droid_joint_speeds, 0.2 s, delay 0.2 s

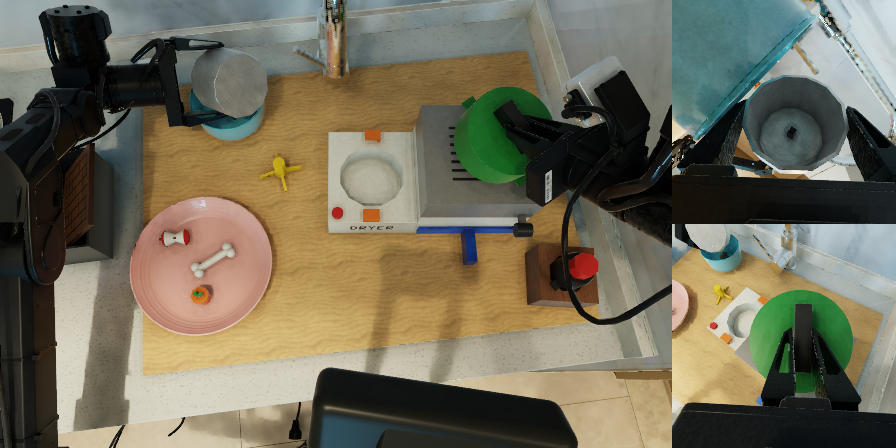R joints 23 94 -81 -2 12 -19, 481 -120 238, 64 57 -52, 67 -75 1, 14. L joints 9 135 -120 -3 -74 -99, 579 256 114, 35 -91 -22, 69 10 71, 84. Camera 208 44 702, 30 4 -95, 13 -99 0

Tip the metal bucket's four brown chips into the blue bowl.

[0.00, 0.00, 0.00, 0.00, 0.00, 0.00, 1.00, 0.00, 0.00, -0.01, 0.01, 0.00, 0.00, 0.55]
